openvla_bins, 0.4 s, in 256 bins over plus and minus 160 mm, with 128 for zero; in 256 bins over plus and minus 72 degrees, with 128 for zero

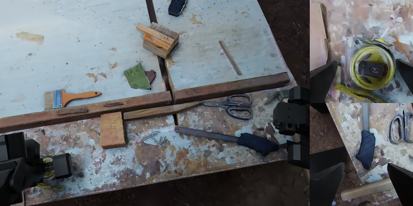R 325 77 619, -17 36 92, 23 -89 39, 63. L -317 189 710, -7 11 99, 98 -20 9, 86. Camera 748, 0 -40 -91

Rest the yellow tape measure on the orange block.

128 128 128 128 128 128 189 128 128 128 128 128 129 135
